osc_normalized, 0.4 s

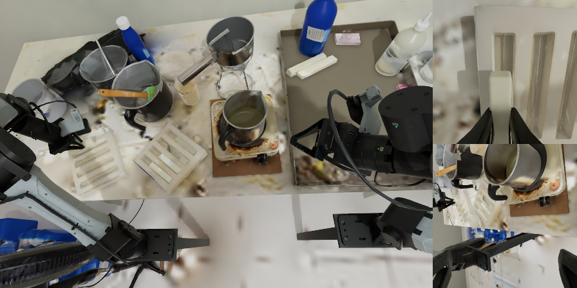R 154 -130 279, 42 61 -67, -9 -70 -70, 98. L 323 542 69, 7 -16 -98, -92 -40 1, 17. Camera -8 8 727, 39 10 -92, -5 -99 -14

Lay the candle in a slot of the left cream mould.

[0.000, 0.000, 0.000, 0.000, 0.000, 0.000, -0.99, -0.006, -0.004, -0.048, 0.003, -0.003, 0.000, 0.94]
